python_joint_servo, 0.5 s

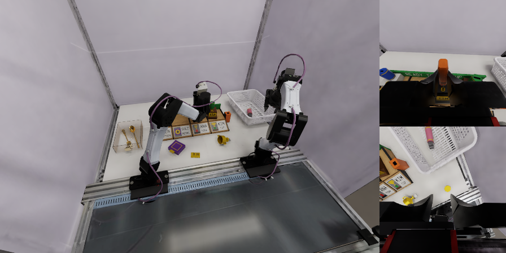R joints -33 57 68 -67 -3 -5, 179 -416 229, 50 -26 -83, -46 -89 0, 50. L joints -55 115 72 47 -57 1, 419 -35 211, 100 5 3, 5 -100 2, 20. Camera -432 176 756, 72 -14 -68, -19 -98 0
right.servo_j([-0.582, 0.990, 1.186, -1.175, -0.054, -0.083])
right.gripper.move(0.050)
left.servo_j([-0.956, 2.014, 1.259, 0.815, -1.000, 0.023])
left.gripper.move(0.020)

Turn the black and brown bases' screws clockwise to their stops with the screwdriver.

left.servo_j([-0.956, 2.027, 1.231, 0.828, -0.991, 0.023])
left.gripper.move(0.000)
